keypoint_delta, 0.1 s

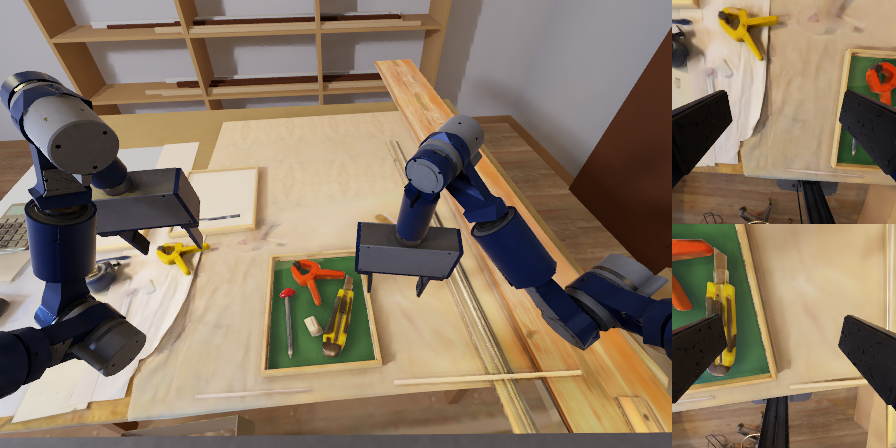R 105 516 350, 1 99 16, 99 1 -10, 86. L -296 421 380, -5 96 27, 99 1 15, 85. Base. Head 0 46. Camera 640, -1 70 71, 100 1 0

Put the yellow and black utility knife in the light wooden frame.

done
